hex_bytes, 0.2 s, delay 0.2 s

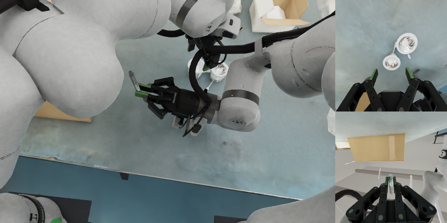R -22 693 384, -97 -4 23, -23 0 -97, 15. L 167 760 553, 0 100 -1, 52 0 -85, 83. Camera 850, 7 91 42, 100 -8 0

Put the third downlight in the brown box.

800800800800800800FFF8097FC8C1800800800093
